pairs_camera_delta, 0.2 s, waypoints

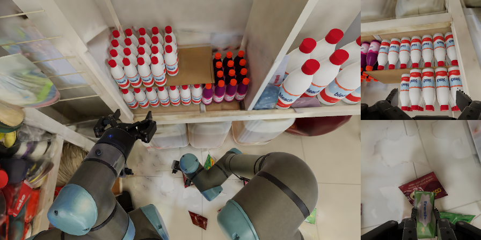R 58 282 1070, 8 37 93, 27 -90 34, 25. L -130 -21 582, 15 -58 80, -99 -9 12, 88. Camera 1253, -7 -37 -93

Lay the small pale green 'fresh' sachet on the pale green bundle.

R: position x=+16 y=-7 z=+6 rotation rx=+0.1 ry=+0.5 rz=+1.2 grip=-10
